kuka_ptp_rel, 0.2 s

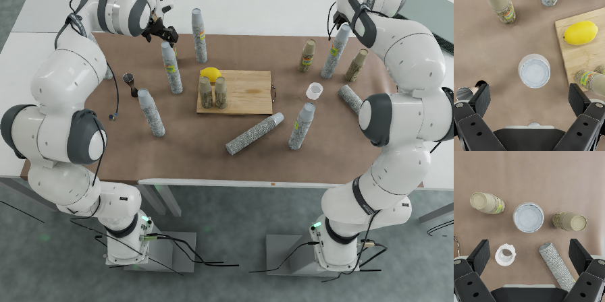R joints -3 6 0 -94 0 115 -1, 665 -431 299, 25 -2 -97, -1 -100 1, 88. L joints -7 -6 -10 -109 -1 117 2, 578 271 296, 23 -5 -97, -26 -97 -1, 87. Camera -272 -6 1130, 44 2 -90, 3 -100 -1

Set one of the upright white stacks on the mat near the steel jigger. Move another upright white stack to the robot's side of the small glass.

R: PTP_REL {A1 0.03, A2 0.02, A3 -0.06, A4 0.04, A5 -0.01, A6 0.00, A7 -0.08}
L: PTP_REL {A1 0.01, A2 0.09, A3 -0.01, A4 0.06, A5 -0.04, A6 0.05, A7 0.00}
